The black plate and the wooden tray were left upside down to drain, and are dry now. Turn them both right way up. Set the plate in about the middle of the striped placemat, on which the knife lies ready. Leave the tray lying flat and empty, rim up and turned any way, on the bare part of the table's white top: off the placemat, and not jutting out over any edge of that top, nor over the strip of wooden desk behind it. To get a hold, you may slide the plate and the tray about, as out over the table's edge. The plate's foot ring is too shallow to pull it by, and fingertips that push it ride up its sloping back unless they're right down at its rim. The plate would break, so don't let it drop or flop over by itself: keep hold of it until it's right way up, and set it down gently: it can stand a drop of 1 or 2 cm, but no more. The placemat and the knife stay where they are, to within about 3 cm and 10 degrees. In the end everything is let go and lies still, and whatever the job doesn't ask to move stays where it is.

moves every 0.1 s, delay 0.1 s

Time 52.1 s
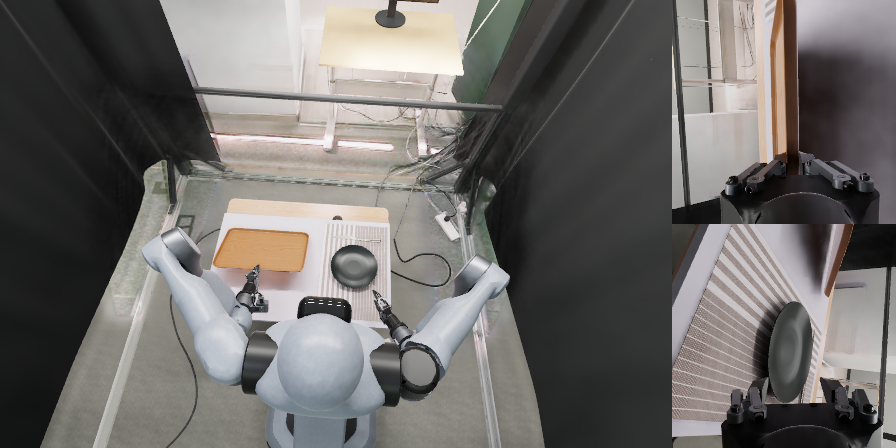C561 R543826355462546580479411541060e608719335 L427827384505549587497587452013e389709346

L499496506505501500490e491508492
L501494506504500500490e491503492
L500493506503499500490
L501493506
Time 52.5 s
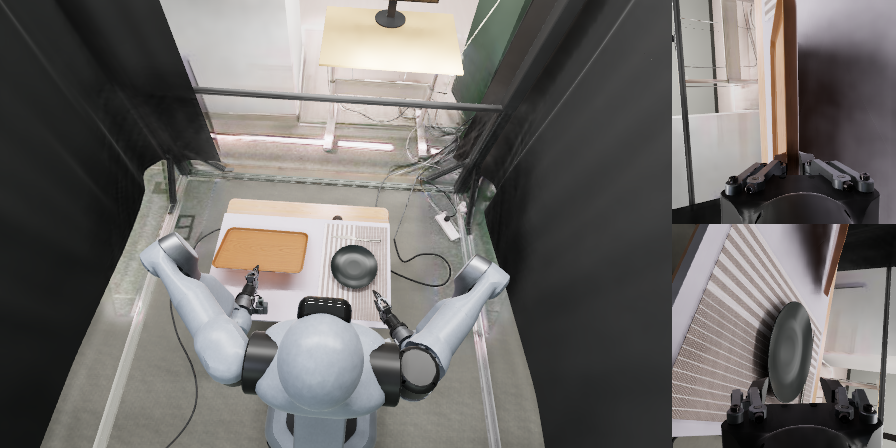C561 R543826355462546580479411541060e608719335 L427827384505547588496588453013e387712345

L500493506503501500490
L501493506503501500490
L500494504
L500497502
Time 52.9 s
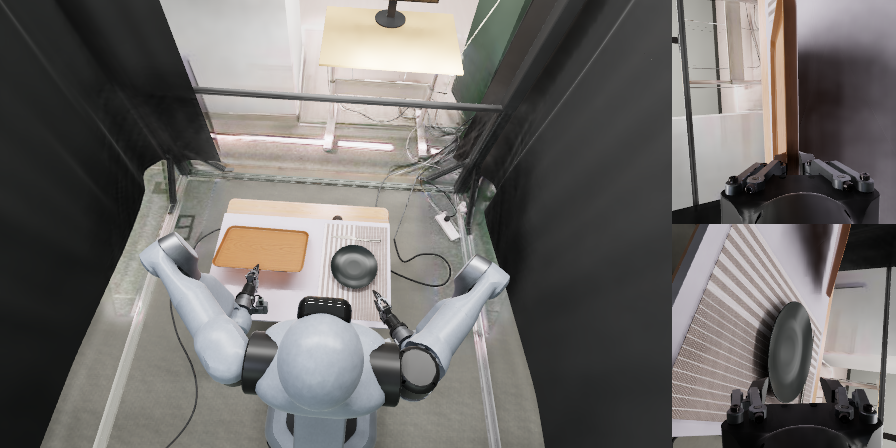C561 R543826355462546580479411541060e608719335 L427826385505546589496589455013e387712345

L500498502
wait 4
L502507500
L504514500
L506518498e496520494
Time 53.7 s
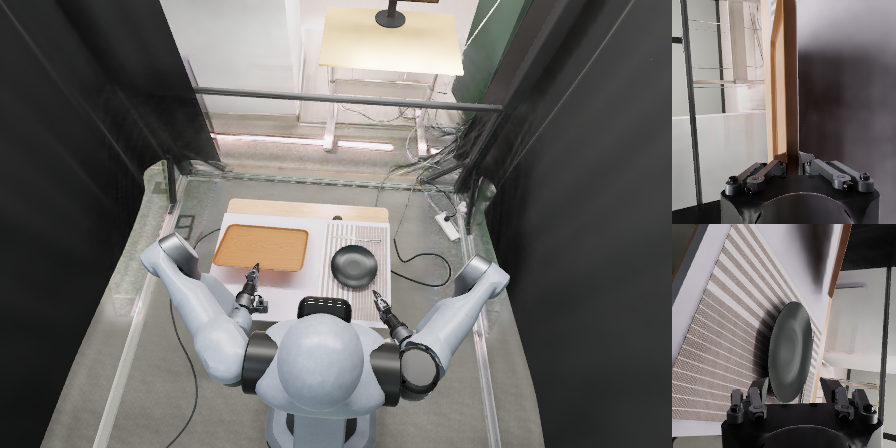C561 R543826355462546580479411541060e608719335 L428828386505544589496590456013e387715344

L506518498e493520491
L501520497
L500522495
L500524493499500500509
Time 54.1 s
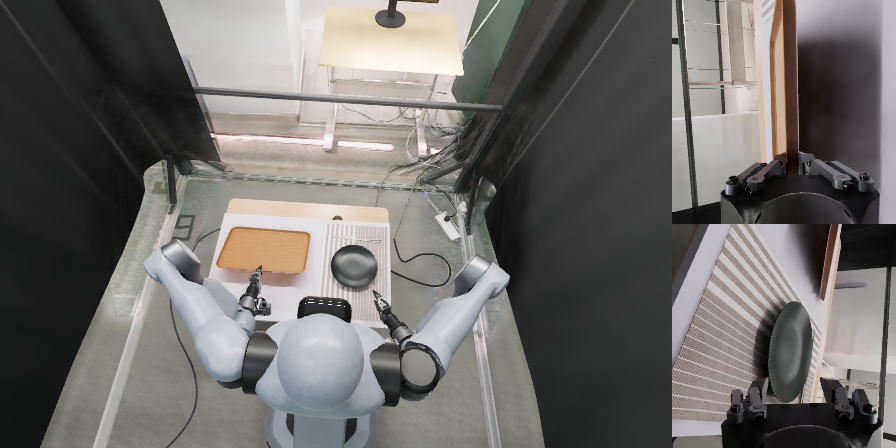C561 R543826355462546580479411541060e608719335 L429834386506543590496590457013e386722342

L499526492e496522490
L498525491497499500514e493520488
L496520493498499500496
L499517495
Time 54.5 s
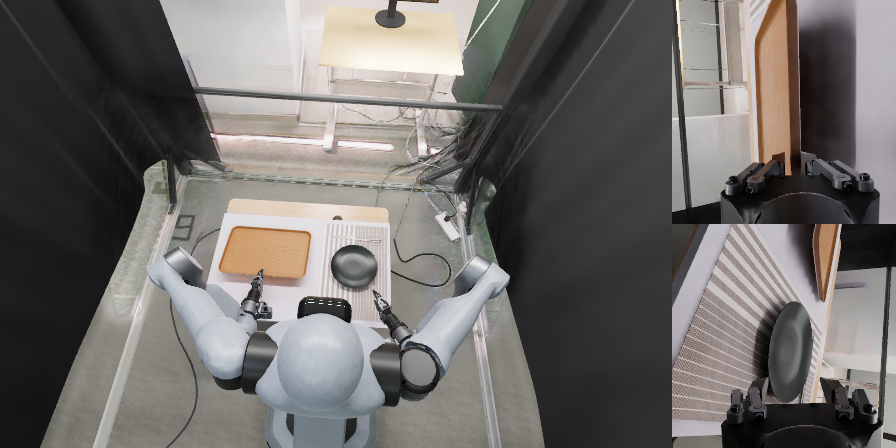C561 R543826355462546580479411541060e608719335 L429842384506544590497590457020e386729340

L500516495
L501517495e496513491
L500519493e495514489
L497515491497499500512
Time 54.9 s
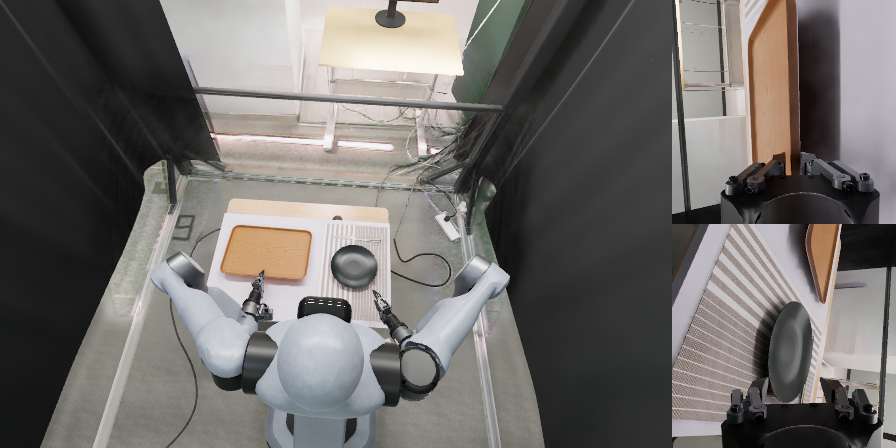C561 R543826355462546580479411541060e608719335 L430846385507542590497591458017e386733339

L496510488497499501512
L497505486498499500510
L498505484e491506488
L499505483e489506486
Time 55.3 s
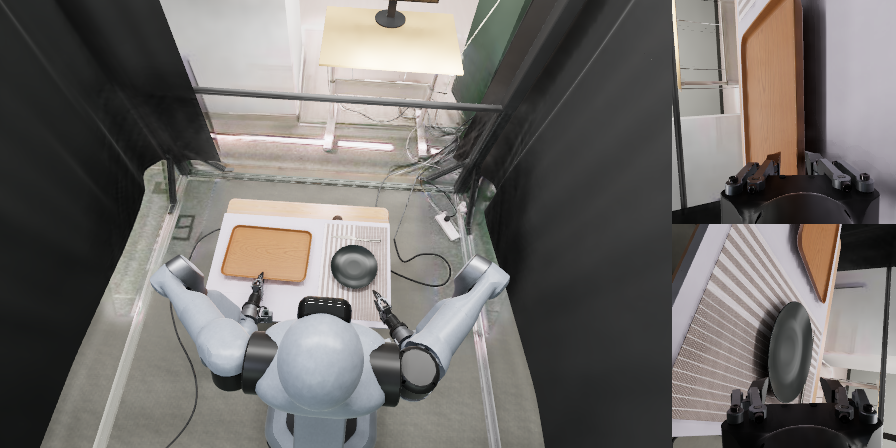C561 R543826355462546580479411541060e608719335 L429847382506543590497590457029e385735337

L498505483
L499500476
L498496469
L498486466497500500516e478493476
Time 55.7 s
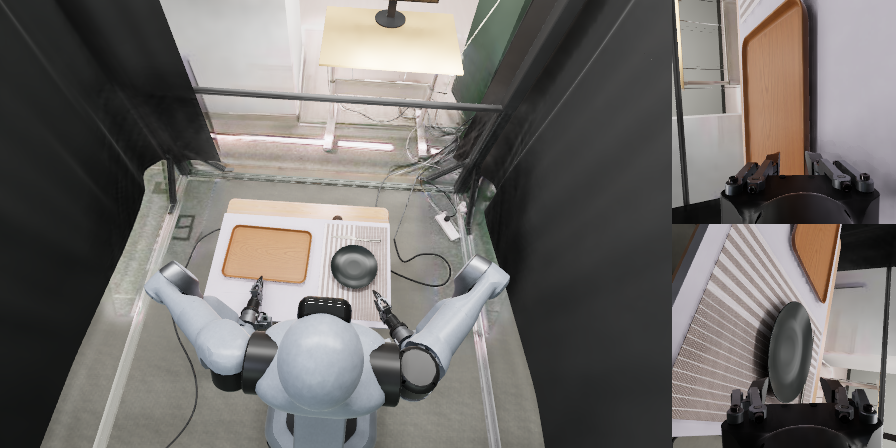C561 R543826355462546580479411541060e608719335 L429845376506542590497591458029e381736332

L497474467497500501516e471484470
L497465471498499500525
L500463472498499499517
L500480482497499499510
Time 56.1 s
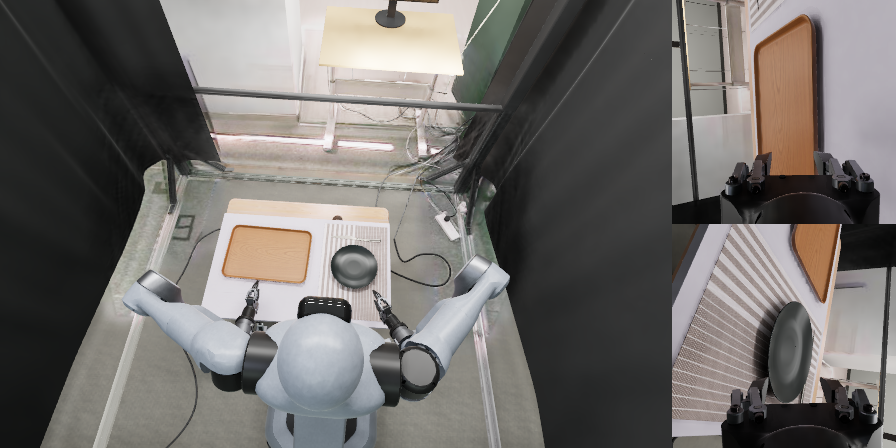C561 R543826355462546580479411541060e608719335 L428833365506542590496591458053e372730323

L501498490497500499500e492495489
L500503496e496500492
L497505495
L499505495
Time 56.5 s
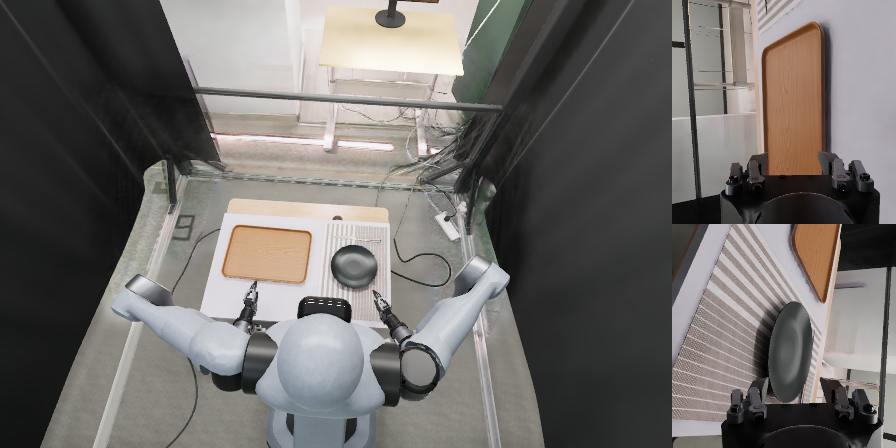C561 R543826355462546580479411541060e608719335 L428829363506543590497590457059e368726318

L500505495
L500504496
L500502497
L500501498
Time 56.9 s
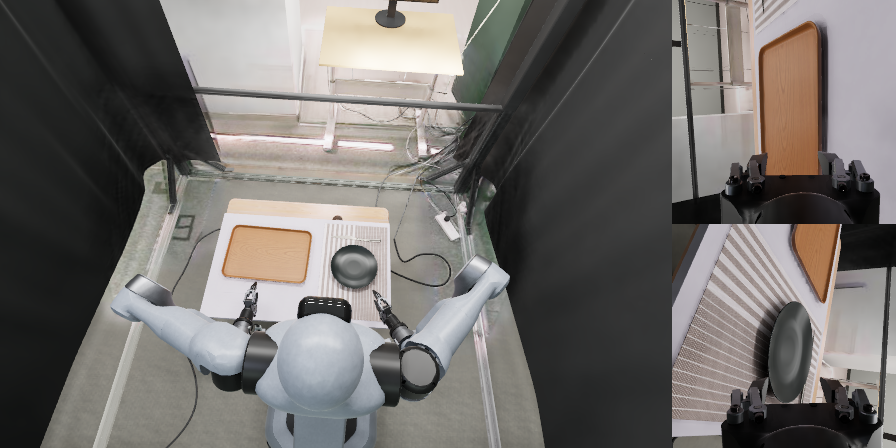C561 R543826355462546580479411541060e608719335 L428829362506544590497590456059e368726318

hold
hold
hold
hold
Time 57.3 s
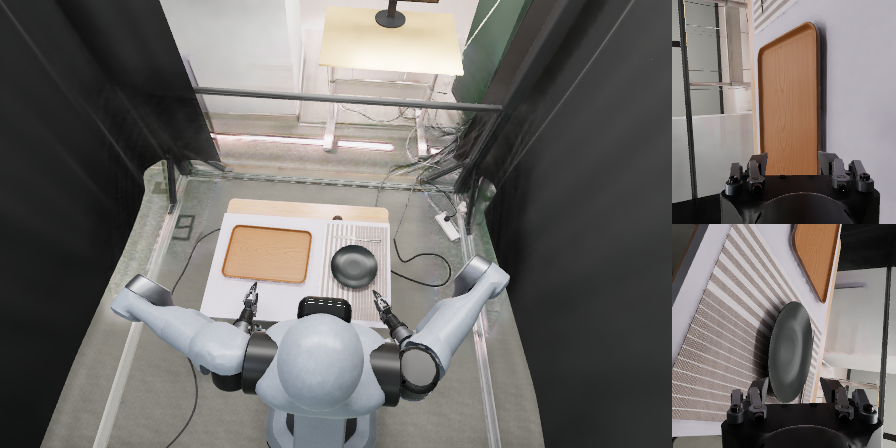C561 R543826355462546580479411541060e608719335 L428830362506544589497590456059e368726318

hold
hold
hold
hold
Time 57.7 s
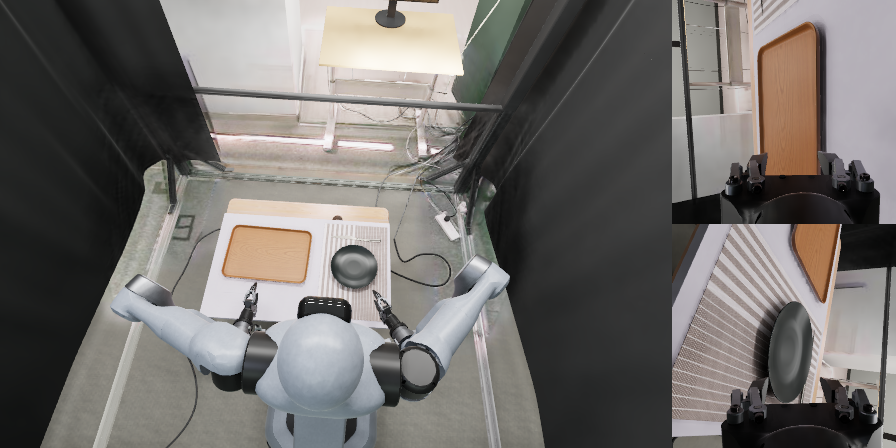C561 R543826355462546580479411541060e608719335 L428830362506544589497590456059e368726318

hold
hold
hold
hold
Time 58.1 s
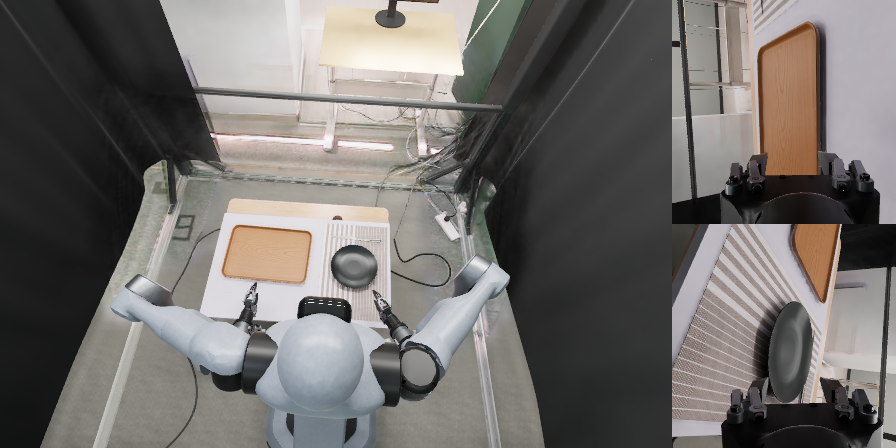C561 R543826355462546580479411541060e608719335 L428830362506544589497590456059e368726318

done
